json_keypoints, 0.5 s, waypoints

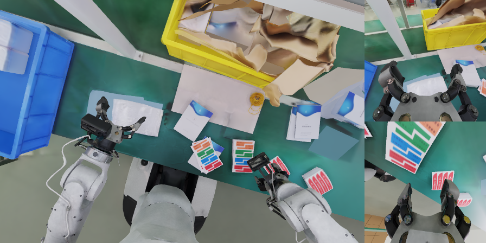R 231 -315 73, 2 0 -100, 75 -67 2, 76. L 349 237 207, 94 -16 -29, -17 -98 -1, 120. Camera 408 65 782, -10 -1 -100, 28 -96 -1
{"right": {"points": [228.8, -314.5, 192.9, 195.0, -283.0, 72.2, 266.6, -346.9, 73.7]}, "left": {"points": [235.5, 257.1, 241.6, 336.5, 168.4, 206.5, 361.1, 306.4, 208.2]}}

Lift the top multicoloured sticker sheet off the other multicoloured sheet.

{"right": {"points": [214.9, -220.1, 192.0, 186.7, -193.1, 71.9, 244.6, -246.6, 72.2]}}
